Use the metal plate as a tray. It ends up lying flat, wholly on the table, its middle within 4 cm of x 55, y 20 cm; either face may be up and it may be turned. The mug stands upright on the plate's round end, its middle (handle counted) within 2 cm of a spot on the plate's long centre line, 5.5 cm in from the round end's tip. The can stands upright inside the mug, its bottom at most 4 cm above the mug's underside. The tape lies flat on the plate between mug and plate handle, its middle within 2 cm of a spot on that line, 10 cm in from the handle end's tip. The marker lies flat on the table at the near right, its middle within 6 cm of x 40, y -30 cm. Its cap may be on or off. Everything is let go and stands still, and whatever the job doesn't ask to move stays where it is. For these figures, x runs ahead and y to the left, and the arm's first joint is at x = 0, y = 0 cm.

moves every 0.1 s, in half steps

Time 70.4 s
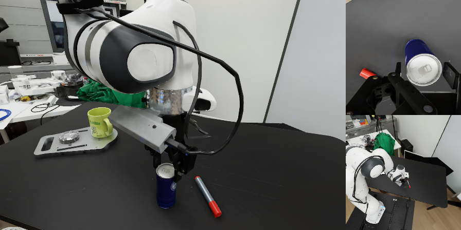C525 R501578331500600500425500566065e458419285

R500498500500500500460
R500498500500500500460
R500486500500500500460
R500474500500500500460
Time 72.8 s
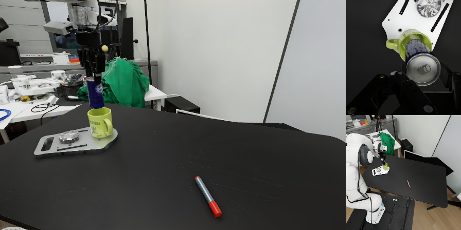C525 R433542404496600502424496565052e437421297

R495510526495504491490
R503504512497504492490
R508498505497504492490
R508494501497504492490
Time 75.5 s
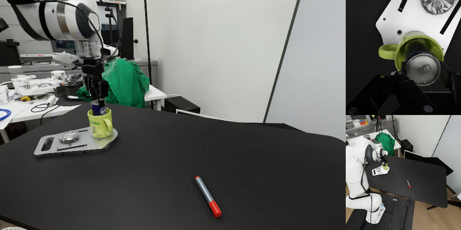C525 R433566406500600497425502566052e436432310

R502522504
R502524502
R502524502
R500522500
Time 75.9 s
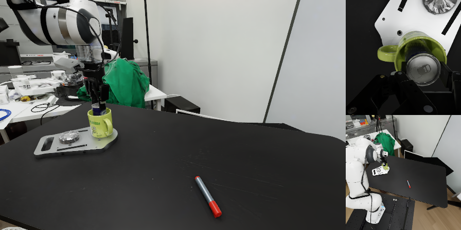C525 R433569406500600497425501566052e436434312

R500520500
R500514502
R502508502
R502504502
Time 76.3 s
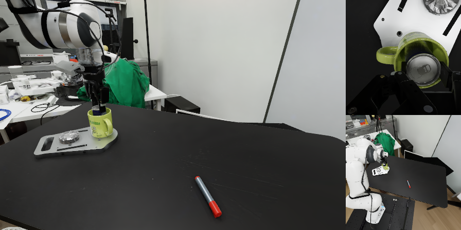C525 R433571406500600497425501566052e436435312

hold
hold
R502502502506500499537
R500502500504500498537
R500502496502500500537
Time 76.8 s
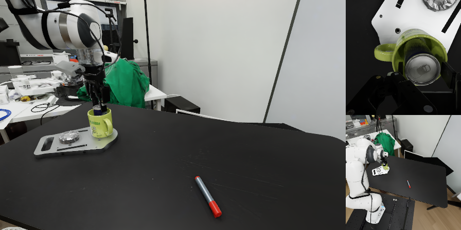C525 R433571408500600500425500566064e436435312

R499502492500500500529
R501490490500500500520
R501476492500500500511
R501436492
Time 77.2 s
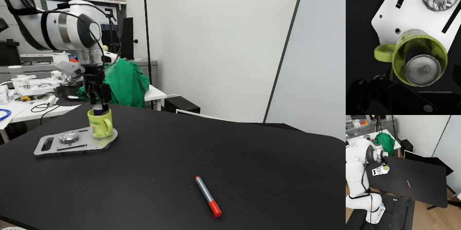C525 R433570408500600500425500566088e436434312

R501400492
R499362488
R500338482
R498346480
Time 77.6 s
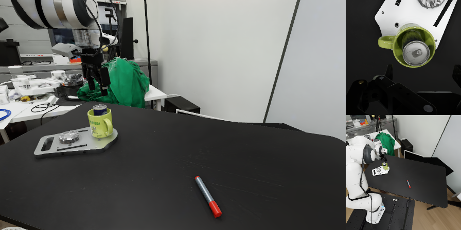C525 R433557409501600502425499566088e436429306

R498364480
R496402481
R496436483494500503500
R493466487494500503500
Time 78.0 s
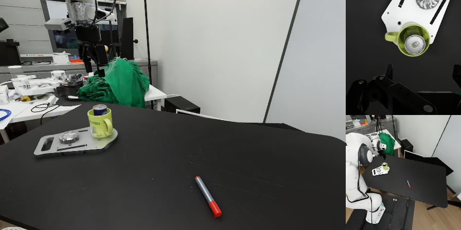C525 R434539408501600502425500567088e435422298

R493484489494500503500
R493492493496500504500
R493492493
R493492493
R493492493
R492492495
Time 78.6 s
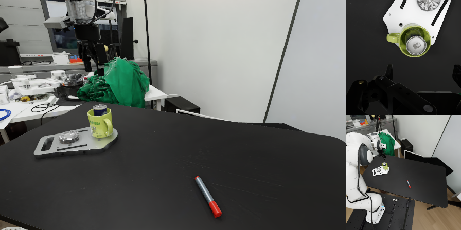C525 R434538407501600501425501567088e435422297

R492490497
R494492499
R498494500
hold
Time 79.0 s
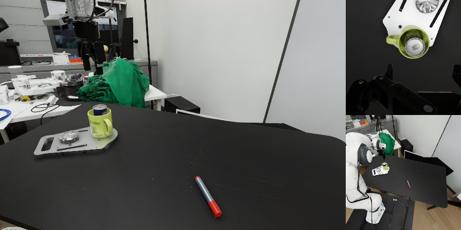C525 R433537406500600500426500567088e435422297

hold
hold
hold
hold
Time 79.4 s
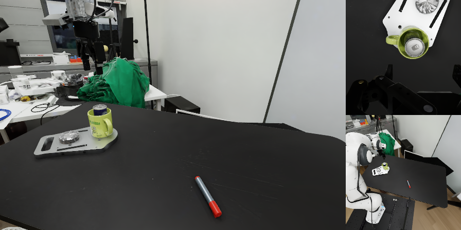C525 R433537406500600500425500567088e435422297

hold
hold
hold
hold
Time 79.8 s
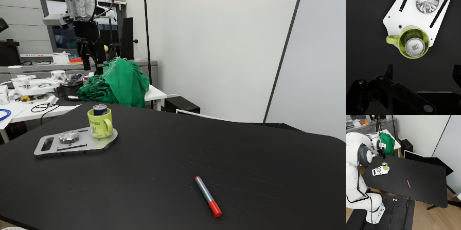C525 R433537406500600500425500566088e435422297

hold
hold
hold
hold
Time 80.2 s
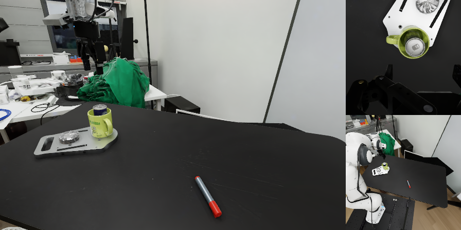C525 R433537406500600500425500567088e435422297

hold
hold
hold
hold
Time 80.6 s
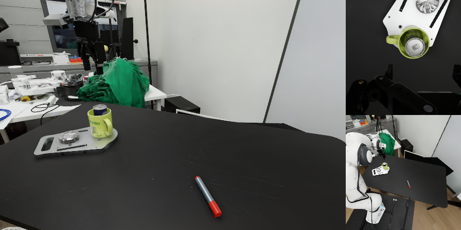C525 R433537406500600500425500567088e435422297

done
